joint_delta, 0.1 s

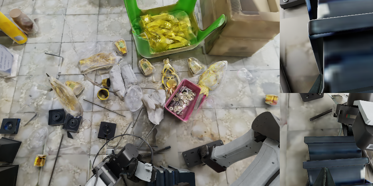R joints 127 62 42 -48 37 48, -54 -29 131, 30 59 -74, 93 -36 10, 0. L joints -62 75 20 0 39 41, 24 -6 39, -36 -68 -64, -89 45 3, 6. Camera 148 1 765, 28 -9 -96, -30 -95 0

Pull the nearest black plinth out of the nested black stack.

R467513482569471445500 L500503496505499501494
